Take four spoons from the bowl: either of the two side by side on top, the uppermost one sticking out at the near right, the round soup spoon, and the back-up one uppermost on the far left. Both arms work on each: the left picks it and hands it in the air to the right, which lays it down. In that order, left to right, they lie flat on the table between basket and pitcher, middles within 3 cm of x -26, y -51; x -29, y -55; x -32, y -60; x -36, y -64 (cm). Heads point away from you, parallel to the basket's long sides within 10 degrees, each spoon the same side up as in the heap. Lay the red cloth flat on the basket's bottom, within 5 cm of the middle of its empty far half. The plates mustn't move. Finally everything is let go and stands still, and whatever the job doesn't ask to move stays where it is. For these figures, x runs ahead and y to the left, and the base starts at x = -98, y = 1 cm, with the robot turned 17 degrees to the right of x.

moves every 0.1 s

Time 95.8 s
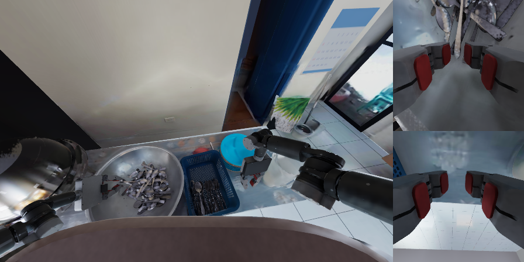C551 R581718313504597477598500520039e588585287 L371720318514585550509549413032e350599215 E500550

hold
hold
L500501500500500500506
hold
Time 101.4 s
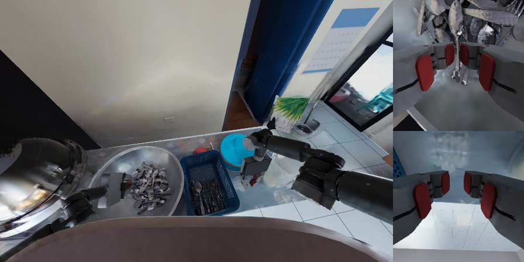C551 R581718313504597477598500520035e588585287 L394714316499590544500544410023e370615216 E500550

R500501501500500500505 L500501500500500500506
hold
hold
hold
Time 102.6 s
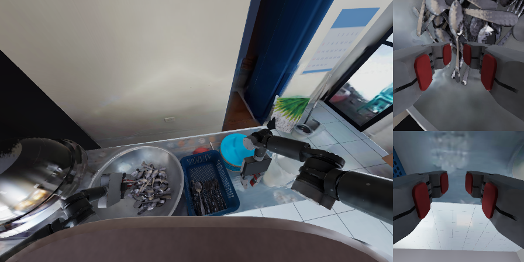C551 R581718313504597477598501520037e588585287 L394714316499590544500544410029e370615216 E500550

hold
hold
R501500500500500500505
L500500500500500500506
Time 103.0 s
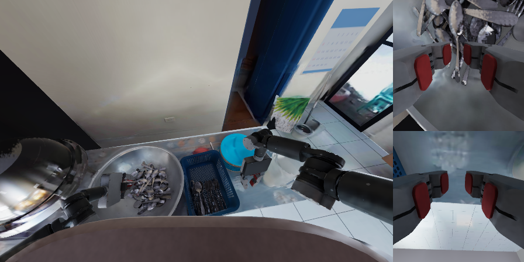C551 R581718313504597477598501520035e588585287 L394714316499590544500544410029e370615216 E500550

hold
hold
L500501500500500500505
L500501500500500500505
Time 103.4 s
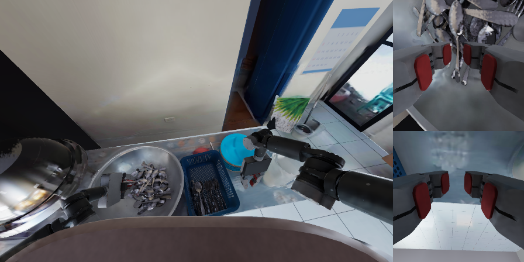C551 R581718313504597477598501520033e588585287 L394714316499590544500544410027e370615216 E500550

hold
R500501500500500500507
L500500501500500500507
hold
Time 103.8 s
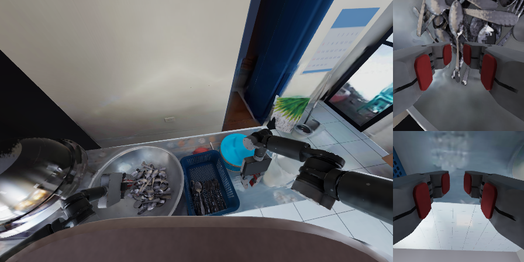C551 R581718313504597477598501520033e588585287 L394714316499590544500544410028e370615216 E500550

hold
L500501500500500500505
L500501500500500500505
hold
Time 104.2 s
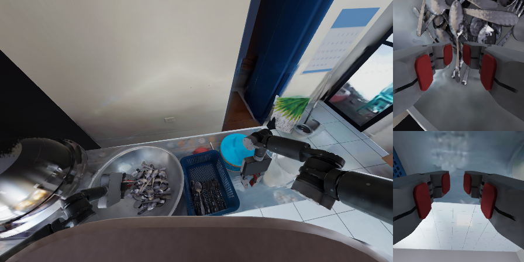C551 R581718313504597477598501520035e588585287 L394714316499590544500544410024e370615216 E500550

R500500500500500500506
L500501500500500500505
hold
hold
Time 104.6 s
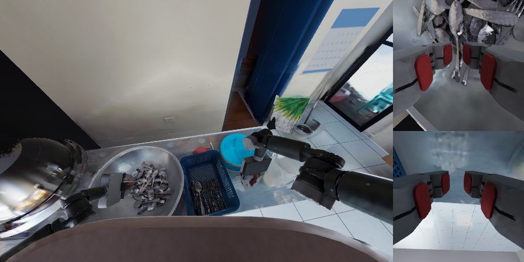C551 R581718313504597477598501520036e588585287 L394714316499590544500544410023e370615216 E500550

R500501499500500500505
L500500500500500500506
hold
hold
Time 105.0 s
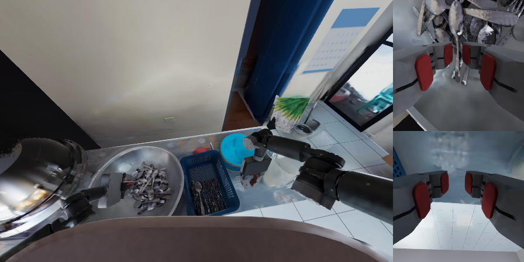C551 R581718313504597477598501520037e588585287 L394714316499590544500544410025e370615216 E500550

hold
L500501500500500500507
hold
R500500500500500500506
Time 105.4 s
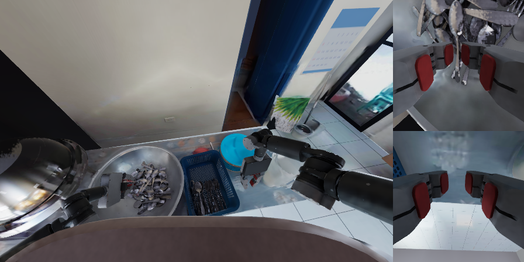C551 R581718313504597477598501520038e588585287 L394714316499590544500544410023e370615216 E500550

hold
L500500500500500500506
R500501500500500500506
hold
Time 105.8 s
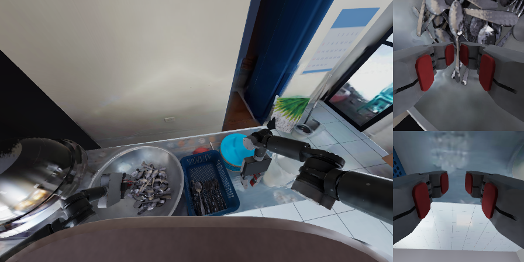C551 R581718313504597477598500520035e588585287 L394714316499590544500544410025e370615216 E500550

L500501501500500500507
hold
hold
hold
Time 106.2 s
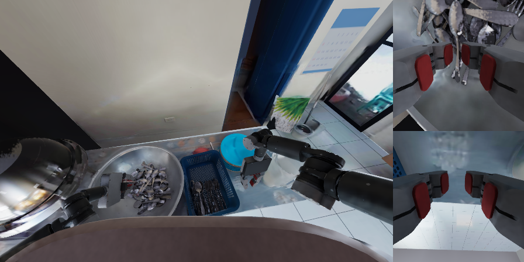C551 R581718313504597477598500520035e588585287 L394714316499590544500544410027e370615216 E500550

L501500500500500500505
hold
hold
hold
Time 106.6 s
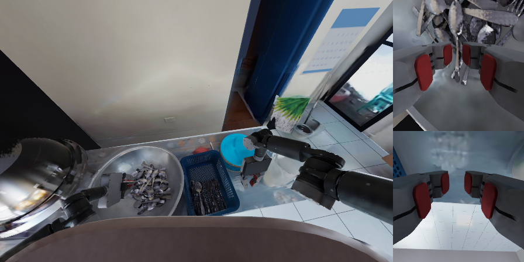C551 R581718313504597477598500520035e588585287 L394714316499590544501544410026e370615216 E500550

hold
R500500500500500500505
hold
L500501500500500500507
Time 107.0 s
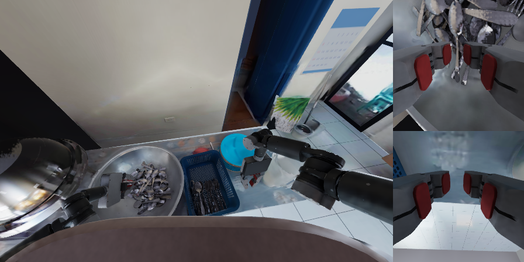C551 R581718313504597477598500520035e588585287 L394714316499590544501544410029e370615216 E500550

R500501499500501500505
hold
hold
L500501500500500500507
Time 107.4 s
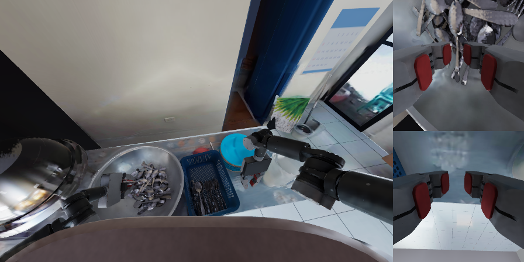C551 R581718313504597477598500520037e588585287 L394714316499590544501544410029e370615216 E500550

hold
hold
L500500500500500500505
R500501500500500500507
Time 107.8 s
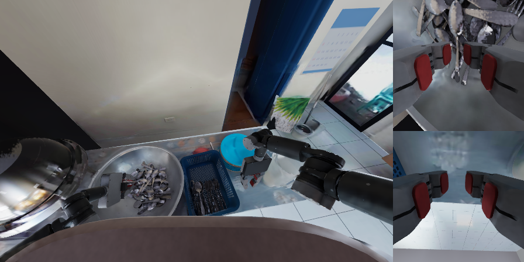C551 R581718313504597477598500520038e588585287 L394714316499590544501544410028e370615216 E500550

hold
hold
L500501500500500500506
hold
